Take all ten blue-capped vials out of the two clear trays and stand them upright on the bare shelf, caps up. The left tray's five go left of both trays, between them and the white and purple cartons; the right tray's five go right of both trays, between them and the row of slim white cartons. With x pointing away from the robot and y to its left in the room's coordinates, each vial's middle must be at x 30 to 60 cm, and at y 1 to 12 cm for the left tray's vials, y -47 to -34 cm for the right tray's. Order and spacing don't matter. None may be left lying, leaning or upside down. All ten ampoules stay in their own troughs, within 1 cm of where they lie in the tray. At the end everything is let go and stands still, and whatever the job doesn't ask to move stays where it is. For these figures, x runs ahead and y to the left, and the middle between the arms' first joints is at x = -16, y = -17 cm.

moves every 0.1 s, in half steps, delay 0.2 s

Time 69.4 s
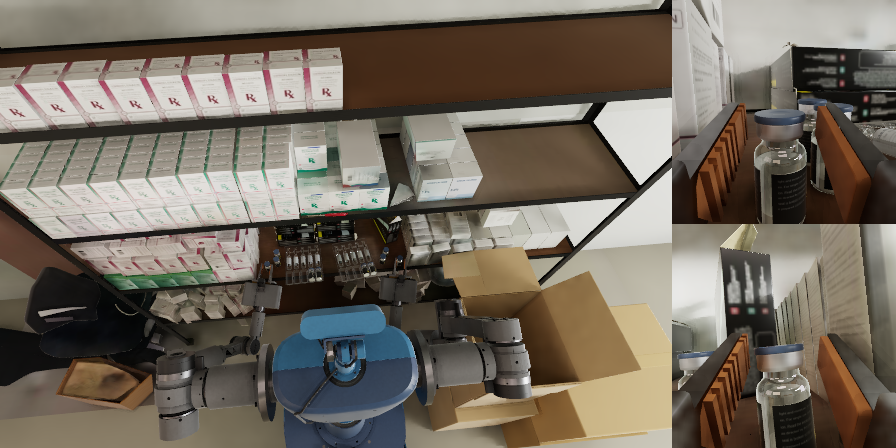C556 R557807415512456589599510492031 L429807411512474596599502488029

hold
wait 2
R500500500493502500500 L499500491
R501500502486504499500 L498498485
R506502503486506499500 L498498485
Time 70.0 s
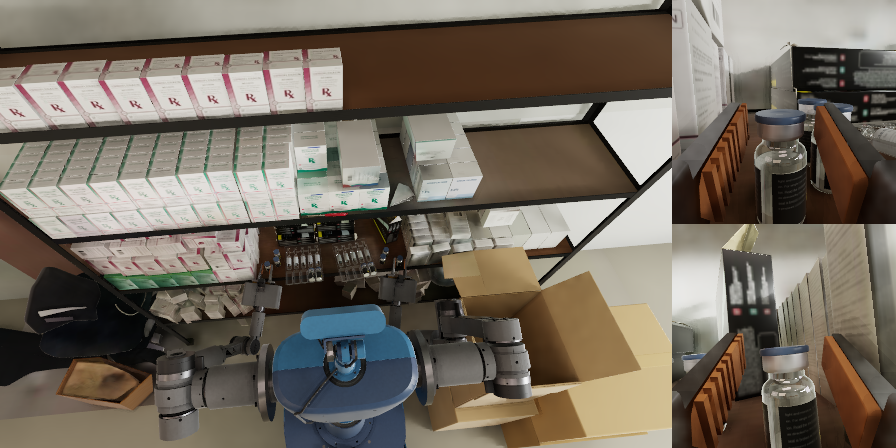C556 R556807415512457590599510491033 L429807411512475596599501488028

R505502501488506500500 L497498488
R503500501491504501500 L498498489
R501500502491500501500 L499496491500500500505
R501500502488498500500 L498494492500500500505
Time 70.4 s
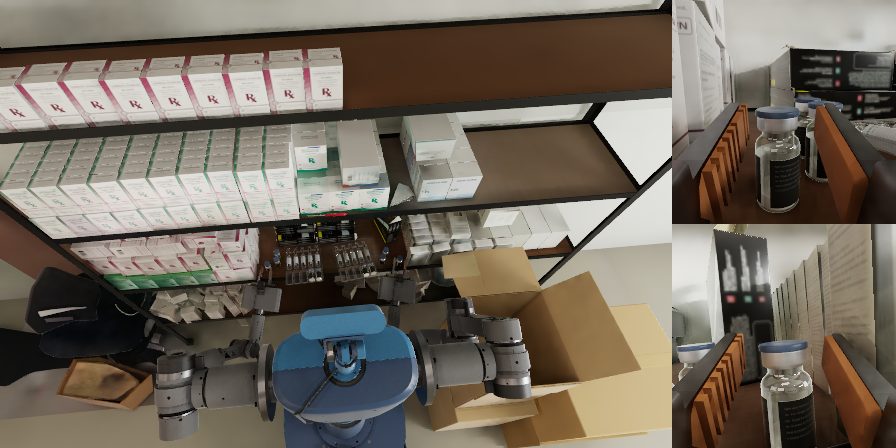C556 R557808415516466593599509487033 L429807408512475596599501488028

R503500501488496500500 L498494492
R504502502491496501500 L499494494
R504502502493498500500 L499496494
R501500502493498500500 L499496494
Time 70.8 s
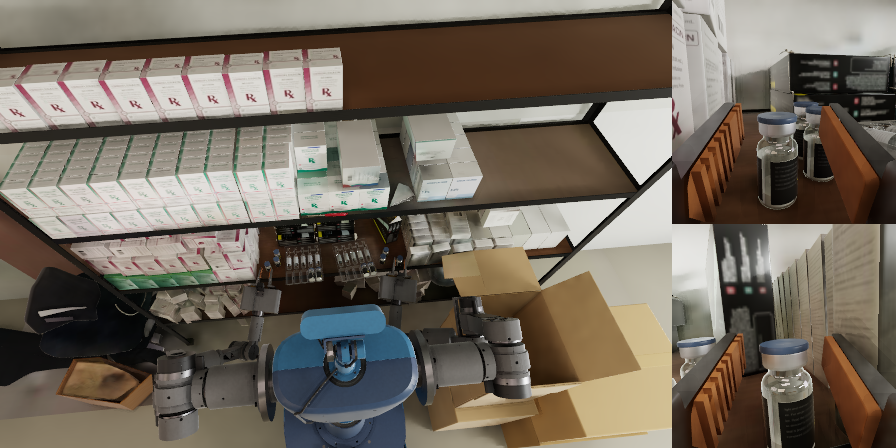C556 R557808415514474596599508488033 L428806406512475596599501488032

R500500500493498500500 L500496496
hold
R501500502486500499500
R500500504471500498500
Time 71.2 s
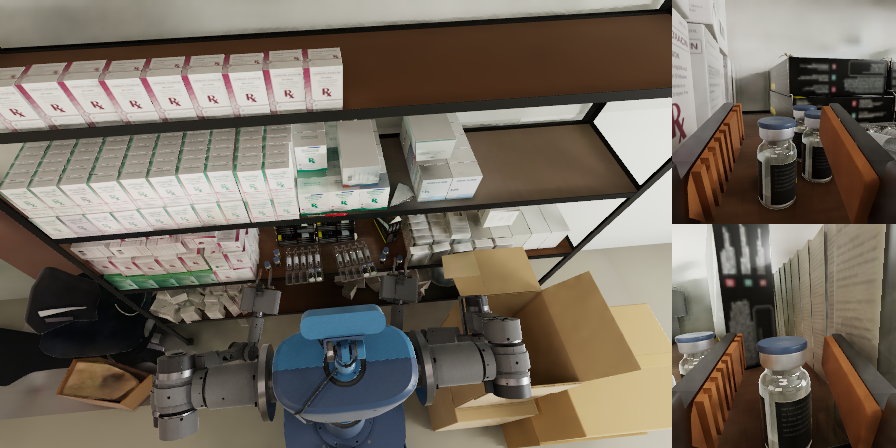C556 R557808416512479597599507489033 L428805405512475596599501487032

R503500505469496499500
R505502504471492498500
R505502504471494498500
R503500505469498499500
